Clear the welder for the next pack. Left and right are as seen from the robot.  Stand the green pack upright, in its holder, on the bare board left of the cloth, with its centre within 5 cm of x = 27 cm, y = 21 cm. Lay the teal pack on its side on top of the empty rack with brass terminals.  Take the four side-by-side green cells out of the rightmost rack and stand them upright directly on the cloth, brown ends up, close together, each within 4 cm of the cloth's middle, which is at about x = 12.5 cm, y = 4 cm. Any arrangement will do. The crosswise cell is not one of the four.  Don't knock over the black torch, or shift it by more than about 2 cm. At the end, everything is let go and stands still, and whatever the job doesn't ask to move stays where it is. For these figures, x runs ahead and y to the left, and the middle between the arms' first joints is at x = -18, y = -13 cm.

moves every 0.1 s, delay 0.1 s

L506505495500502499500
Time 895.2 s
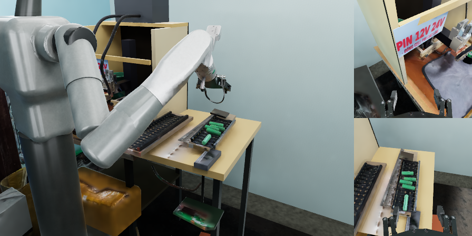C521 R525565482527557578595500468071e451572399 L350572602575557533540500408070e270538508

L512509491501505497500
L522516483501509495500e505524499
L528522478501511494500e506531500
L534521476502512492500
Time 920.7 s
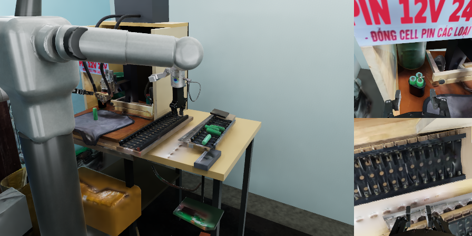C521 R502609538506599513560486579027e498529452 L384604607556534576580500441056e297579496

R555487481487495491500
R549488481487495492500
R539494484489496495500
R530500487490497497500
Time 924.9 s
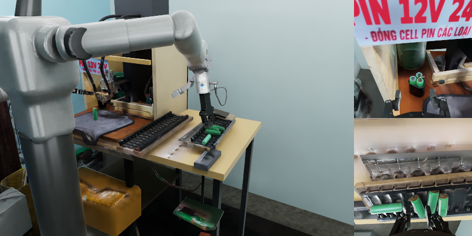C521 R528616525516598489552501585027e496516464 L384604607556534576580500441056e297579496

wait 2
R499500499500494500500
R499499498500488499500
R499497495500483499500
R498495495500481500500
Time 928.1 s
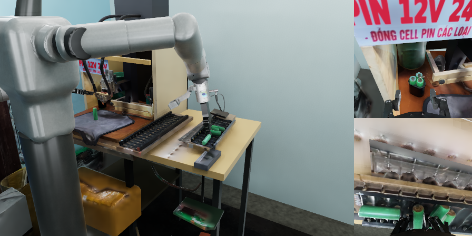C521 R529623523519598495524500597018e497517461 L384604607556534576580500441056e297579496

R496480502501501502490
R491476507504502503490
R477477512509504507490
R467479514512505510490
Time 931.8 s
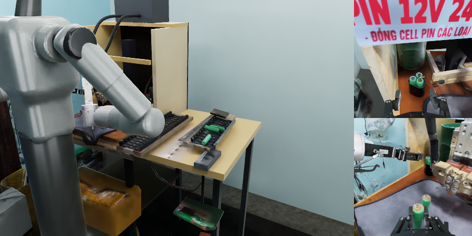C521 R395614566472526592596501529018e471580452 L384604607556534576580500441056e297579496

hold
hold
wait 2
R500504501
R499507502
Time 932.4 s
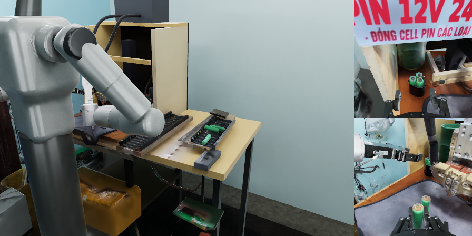C521 R396614566473526593596501528018e470580452 L384604607556534576580500441056e297579496

R498509502
R496509502
R496506500
R497502499
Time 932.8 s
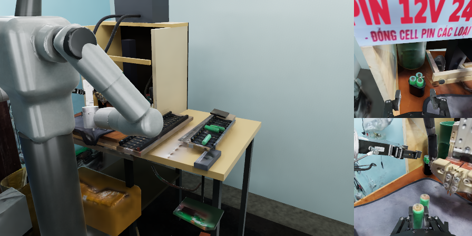C521 R396617568473526593596501528018e469581453 L384604607556534576580500441056e297579496

R497501498
R497501498
R497501498
R497500498
R498500499
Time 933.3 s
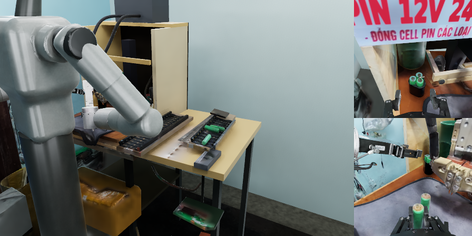C521 R395617567473526593596501528018e469581453 L384604607556534576580500441056e297579496

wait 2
R500500500500499499514
R500500500500499499510
R501499500500500500508
hold
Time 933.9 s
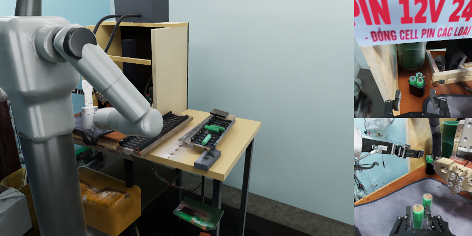C521 R394616567472526592596501529027e469581453 L384604607556534576580500441056e297579496

hold
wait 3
R502499495
R503497491
R505491485
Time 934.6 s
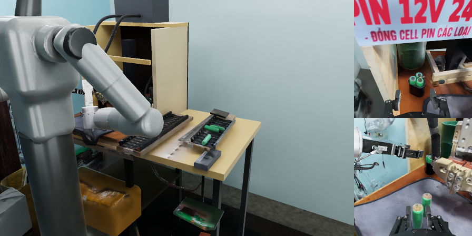C521 R395616566472526593596501529027e471580451 L384604607556534576580500441056e297579496

R505487480
R513488482499498498500
R520492486497496496500
R538496490494494492500
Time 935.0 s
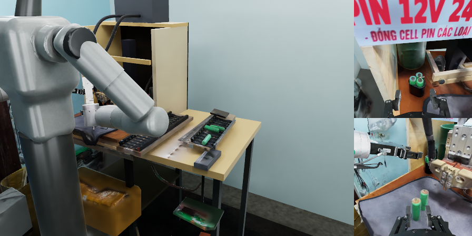C521 R399612559470529591595500532027e477574445 L384604607556534576580500441056e297579496

R552496491491492489500e530465478
R564497495490492486500e530461478
R567497497490492486500
R568497498489491485500
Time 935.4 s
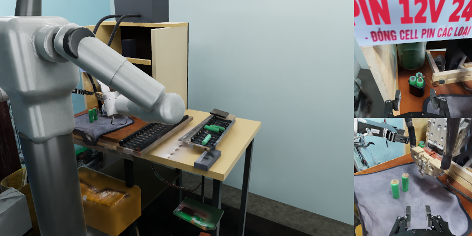C521 R419613554463547580589491545027e487561439 L384604607556534576580500441056e297579496

R569496499489492485500
R569495499489493485500e514469496
R568495498488493485500e510474499
R568492498487494486500
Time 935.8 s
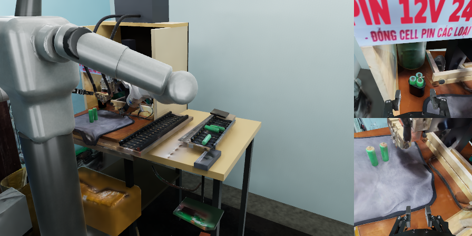C521 R444613551465568564579485559027e494547438 L384604607556534576580500441056e297579496

R567491498487494486500
R567489497487494485500
R565489495486495485500
R563487495486495485500e505479518
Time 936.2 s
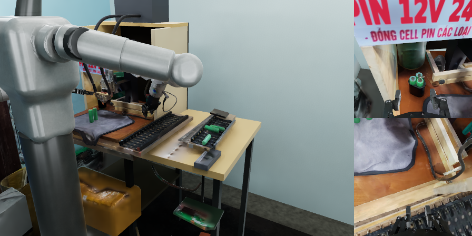C521 R470611547474586544570485570027e497537442 L384604607556534576580500441056e297579496

R562486494486495485500e503481520
R559486494486495486500
R558486492486495486500
R558486491485495485500
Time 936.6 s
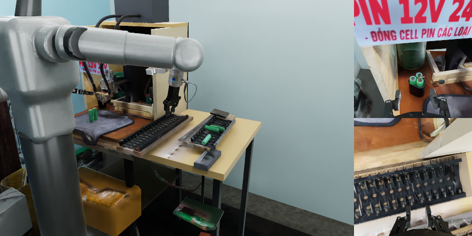C521 R496606541492598519561489579027e498528451 L384604607556534576580500441056e297579496

R558487490485495485500
R554490490485495486500
R552493489485496486500
R542500491488496489500
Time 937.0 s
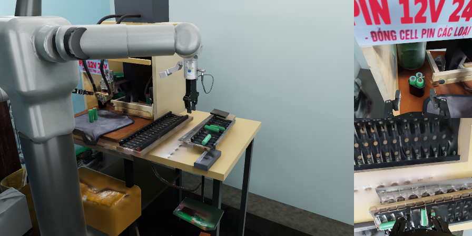C521 R515603536508600500554496584027e497521460 L384604607556534576580500441056e297579496

R534507492490497491500e493487524
R523517493493498495500e494492520
R517520496495499496500
R508521498
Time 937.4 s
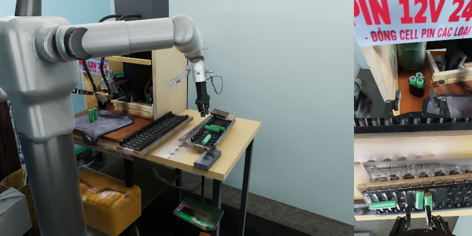C521 R526608534516598490552500585027e495519467 L384604607556534576580500441056e297579496

R501522498500499500500
R500513499
R500505498e499497503
Re499495503
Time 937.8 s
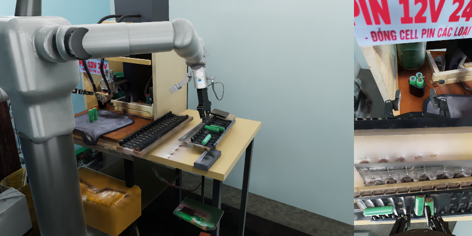C521 R526614533516598490552500586027e495521468 L384604607556534576580500441056e297579496

hold
hold
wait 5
R506506495
R512512491500501500500
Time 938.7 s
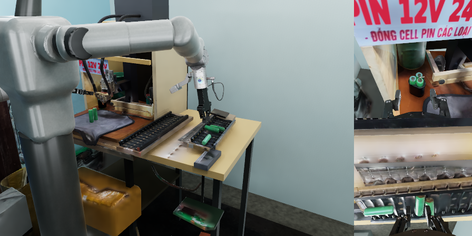C521 R527615533517598491551499586027e495521468 L384604607556534576580500441056e297579496

R511517490
R507518492
R502515496e498501506
R500511498e497499507
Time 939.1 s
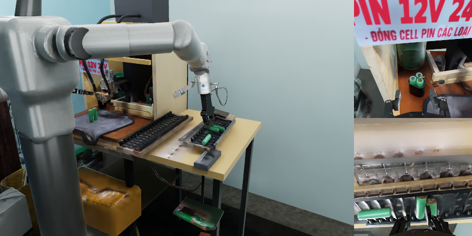C521 R530620531516598491552499585027e495522468 L384604607556534576580500441056e297579496

R498504496
R495503492
R493503489
R493503488
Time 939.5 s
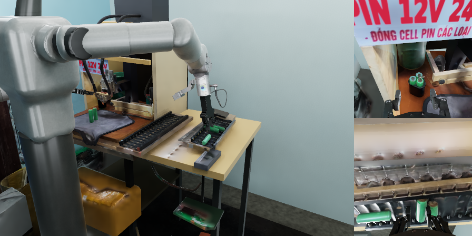C521 R529620530517598492552498586027e495521468 L384604607556534576580500441056e297579496

R493504487
R493505486e501493495
R494500489e500490498
R495494490497500501500
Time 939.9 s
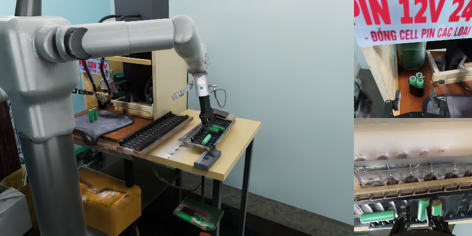C521 R528620527517598491552498585028e495519466 L384604607556534576580500441056e297579496

R497491502
R500489511
R500492514
R499494515
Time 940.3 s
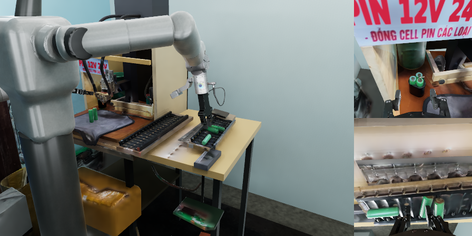C521 R527616530517598490552500586028e495517468 L384604607556534576580500441056e297579496

R499498509
R498500503
R498501499
hold
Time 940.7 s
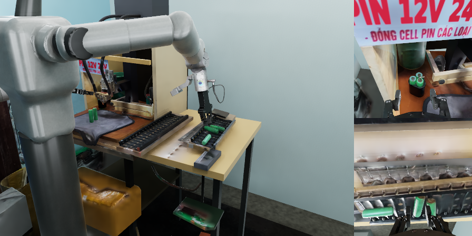C521 R527616532517598490552500586028e494517470 L384604607556534576580500441056e297579496

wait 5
R501502499499506499500
R502504498498511498500
R502509499499508499500
R502513499500504499500
R503512498
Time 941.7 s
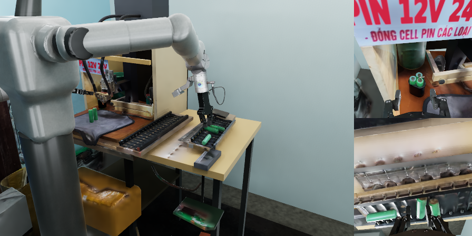C521 R528619531518598487561500579028e493519472 L384604607556534576580500441056e297579496

R501509499
R501508500e498500506
R500509498e498501506
R500511496
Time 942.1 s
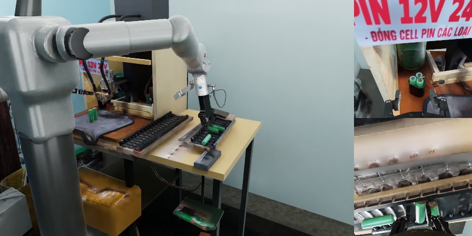C521 R528622531518598487562499579027e493520473 L384604607556534576580500441056e297579496

R501509498
R500507498
R500503498
R499502498
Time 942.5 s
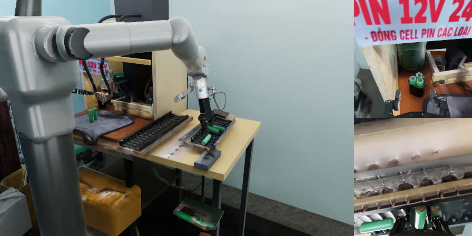C521 R529623531518598488562499579028e493521474 L384604607556534576580500441056e297579496

R499502498
R499502498
R499502498
R500502498
R500502498
R500501498
R500501499
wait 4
R500500500500500501473
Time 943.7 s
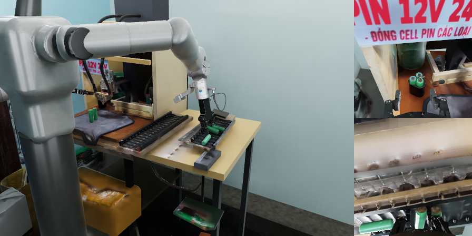C521 R529624530518598487561499579028e493521474 L384604607556534576580500441056e297579496

R500500500500500501473
R499500500500500500483
R499500500500500500483
R499500501500500500483
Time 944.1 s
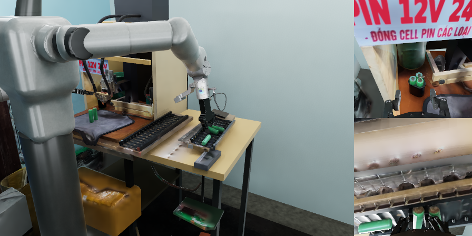C521 R529624530518598487562499579018e493521474 L384604607556534576580500441056e297579496

R499493501
R499487500
R495479503502500502490
R493474508505501502490
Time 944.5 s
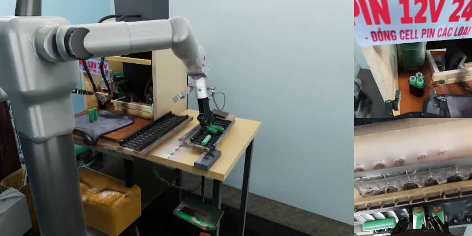C521 R527621529516598486561502579018e494519471 L384604607556534576580500441056e297579496

R479474514511502506490
R467477517515503509490
R459481517518504511490
R453484518520505512490
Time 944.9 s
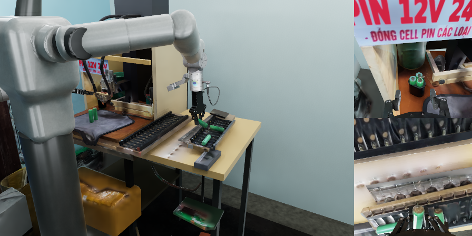C521 R513615534503600502564496577018e496517462 L384604607556534576580500441056e297579496

R450486517520505513490
R448489516519505513490
R448491515519505512490
R448492513518505512490e501526466
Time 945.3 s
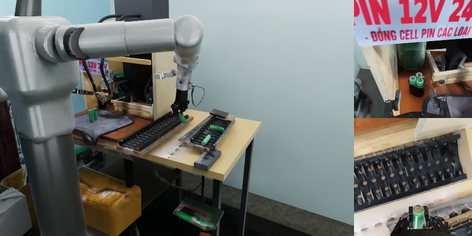C521 R491611541486594530571488570018e498521448 L384604607556534576580500441056e297579496

R449492511517505512490e499528469
R448494511516505512490
R448495510516505511490
R448495510516506511490
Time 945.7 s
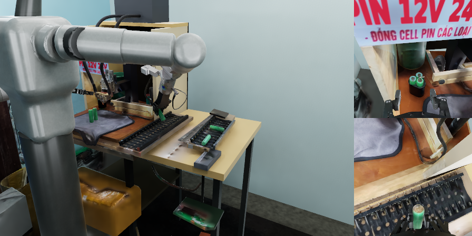C521 R470608547475581552577485561018e498530438 L384604607556534576580500441056e297579496

R447496509515506512490
R445497508515506512490
R443497509514507512490e492534493
R441498508514508512490e489539497
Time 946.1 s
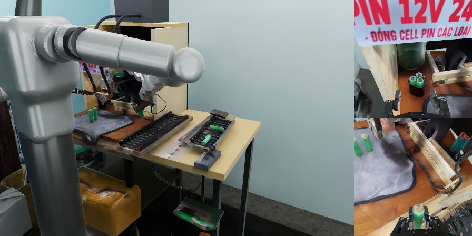C521 R445606552469561573586486548018e495541435 L384604607556534576580500441056e297579496

R438498508514508513490
R437499507513507514490
R439500511512507513490
R440502513511508513490
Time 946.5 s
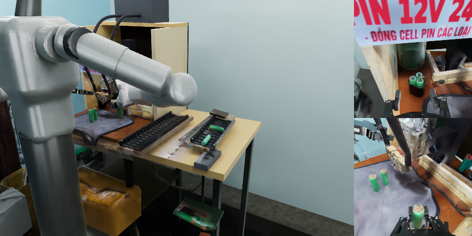C521 R422606556470540587593493536018e488558438 L384604607556534576580500441056e297579496

R449505517509507511490e469551518
R457509519507505509490e466547517
R473512524505504506490
R482515526503503503490
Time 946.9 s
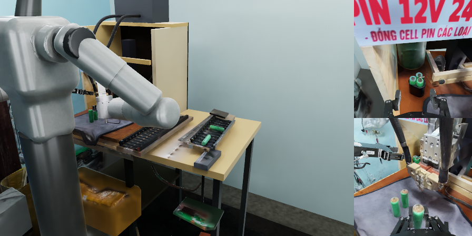C521 R406610563471529591595501530018e479572446 L384604607556534576580500441056e297579496

R493512525
R498509520501501499490
R502503513
R504498507
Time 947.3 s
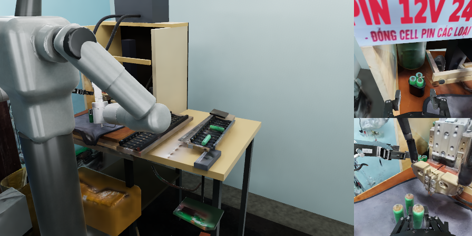C521 R404615568472529591596501529018e475576450 L384604607556534576580500441056e297579496

R505496505
R506496505
R506496505
R505497505
R504498503
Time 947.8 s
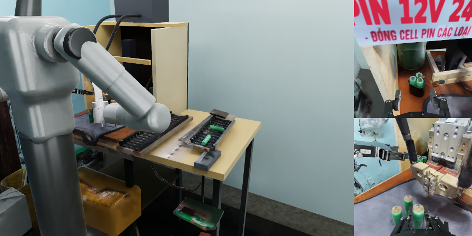C521 R405614569472529592596501529018e475576451 L384604607556534576580500441056e297579496

R502499502
R502499501
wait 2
R500503501
R499506502
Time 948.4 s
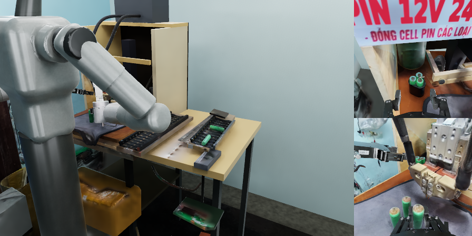C521 R405614569472528592596500529018e475576452 L384604607556534576580500441056e297579496

R497508502
R495508501
R495506500
R496503499
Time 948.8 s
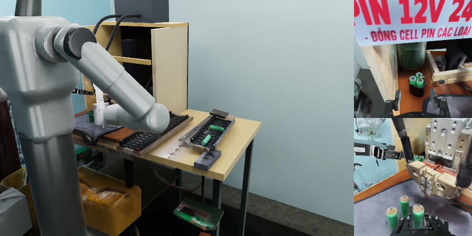C521 R405616571473528592596500528018e474577452 L384604607556534576580500441056e297579496

R497501498
R497501498
R497502498
R498501498
hold
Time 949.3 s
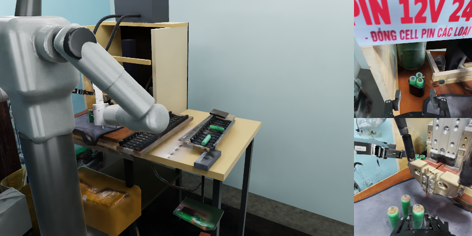C521 R405616570473528592596500528018e474577452 L384604607556534576580500441056e297579496

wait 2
R500500500500500500514
R500499500500500500510
R500499500500500500508
hold
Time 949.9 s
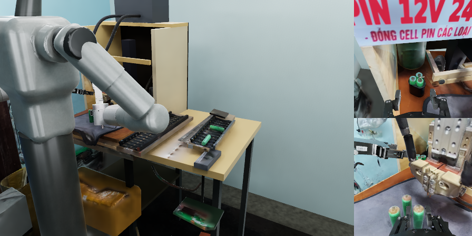C521 R404616570472528592596500529027e474577452 L384604607556534576580500441056e297579496

hold
hold
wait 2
R502499496
R503497491
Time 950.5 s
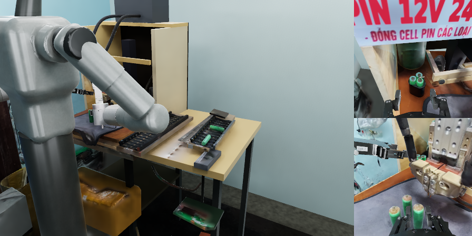C521 R404616570472528592596500529027e474576451 L384604607556534576580500441056e297579496

R505491485
R505487481
R509489479498498499500
R512494478497497497500
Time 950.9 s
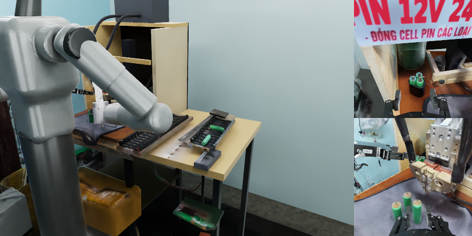C521 R406612563471529591595500530027e478573446 L384604607556534576580500441056e297579496

R523497482496495494500
R530499484495493492500
R547500489493492489500e521469479
R556500492491491486500e520466480
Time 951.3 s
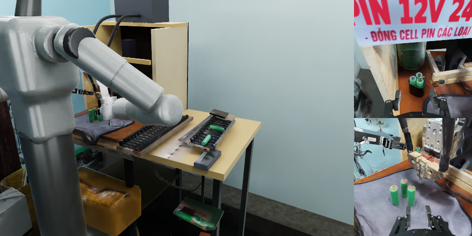C521 R419613555465543583590492542027e486562439 L384604607556534576580500441056e297579496

R563498496490492485500
R563497498490491486500
R565495501491491485500
R566495501491492485500
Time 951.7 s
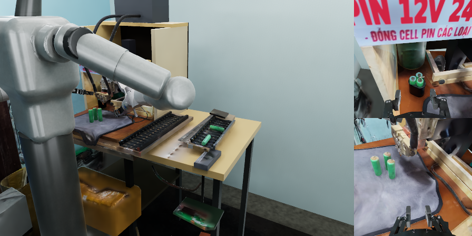C521 R439614552463560571582485555027e492551436 L384604607556534576580500441056e297579496

R564493501490493485500e508478503
R564493500489493485500e507482506
R562490500490493486500
R562490499489493485500
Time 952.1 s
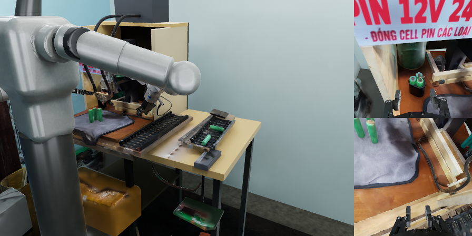C521 R463612550468577555571481568027e496541438 L384604607556534576580500441056e297579496

R561489498488493485500
R559487498488493485500
R559486498488493485500
R557486497488493485500e502484523
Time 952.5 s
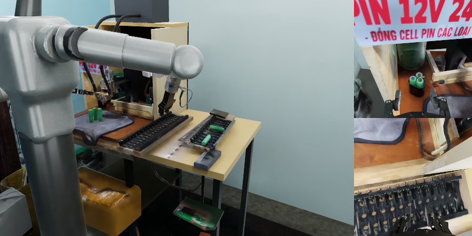C521 R486610546481591536559482579027e498533445 L384604607556534576580500441056e297579496

R557485496488493485500e501485524
R554486495487493486500
R555487494486493485500
R554487493486493485500
